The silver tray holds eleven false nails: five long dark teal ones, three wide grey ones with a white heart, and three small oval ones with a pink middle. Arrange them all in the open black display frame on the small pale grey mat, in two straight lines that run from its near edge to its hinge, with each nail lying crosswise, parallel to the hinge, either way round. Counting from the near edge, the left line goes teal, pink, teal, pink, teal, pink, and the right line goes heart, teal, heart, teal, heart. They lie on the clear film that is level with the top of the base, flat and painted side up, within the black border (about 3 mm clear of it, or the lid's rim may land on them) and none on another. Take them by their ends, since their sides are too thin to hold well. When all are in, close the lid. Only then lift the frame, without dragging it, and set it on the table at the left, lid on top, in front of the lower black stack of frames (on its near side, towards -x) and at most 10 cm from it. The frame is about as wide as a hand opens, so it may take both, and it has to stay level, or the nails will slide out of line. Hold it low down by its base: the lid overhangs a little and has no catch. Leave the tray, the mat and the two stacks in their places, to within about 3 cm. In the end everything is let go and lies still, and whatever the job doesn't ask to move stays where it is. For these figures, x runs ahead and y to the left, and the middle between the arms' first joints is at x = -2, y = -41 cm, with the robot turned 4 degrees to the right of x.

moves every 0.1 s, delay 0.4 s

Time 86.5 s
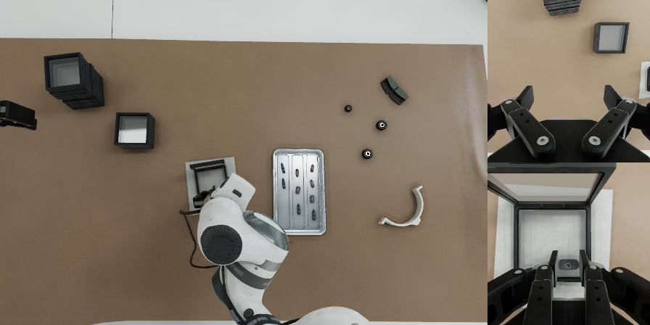C581 R488721269494594534599500517027e561598178 L395649293501600504600499499088e397586171

R504482497
R510478499499494500500
R515475499498491499500
R524477499496486499506
R531480497494484498506
R539484496491480498505
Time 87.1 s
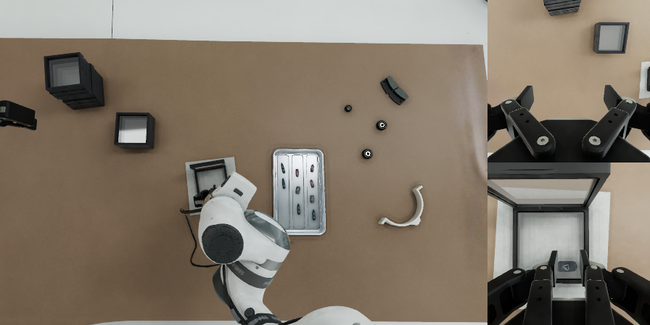C581 R488720270493594534599501517027e563597179 L395649293501600504600499499088e397586171

R543486495490478497500
R545489495489476497500
R544491495489475496500
R543493494489474496500
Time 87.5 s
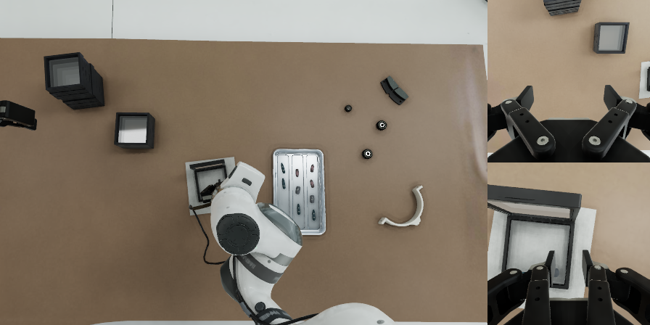C581 R495715275491594532595499530033e568595180 L395649293501600504600499499088e397586171

R541494494490474497500
R540494493492473498500
R539494494493473499500
R539493493496473501500
